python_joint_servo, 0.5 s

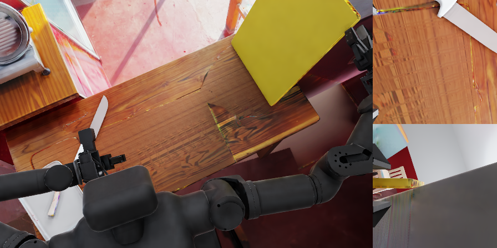R joints 55 -81 -51 -44 -109 4 61, 377 -798 480, 98 11 14, 14 -94 -31, 44. L joints 97 129 61 -136 132 -7 61, 297 74 132, 25 -21 -95, -6 -98 20, 107. Camera -57 -114 1370, 32 -10 -94, -30 -96 0
right.servo_j([0.962, -1.414, -0.898, -0.773, -1.903, 0.064, 1.069])
right.gripper.move(0.044)
left.servo_j([1.697, 2.243, 1.071, -2.370, 2.312, -0.116, 1.059])
left.gripper.move(0.107)

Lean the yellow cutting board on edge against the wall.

right.servo_j([1.065, -1.108, -1.265, -1.161, -1.684, 0.184, 0.940])
right.gripper.move(0.045)
